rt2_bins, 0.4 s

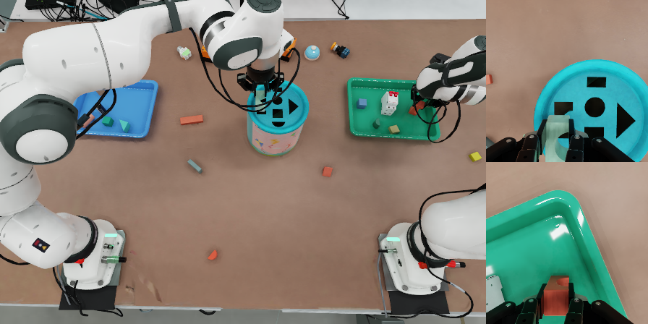R 516 -647 49, 9 -5 -99, -44 -90 0, 29. L 430 -29 254, 7 -2 -100, 0 -100 2, 29. Camera -98 3 1024, 36 2 -93, 1 -100 -2

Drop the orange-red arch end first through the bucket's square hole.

0 128 128 128 128 128 128 255 128 128 120 128 128 128 255
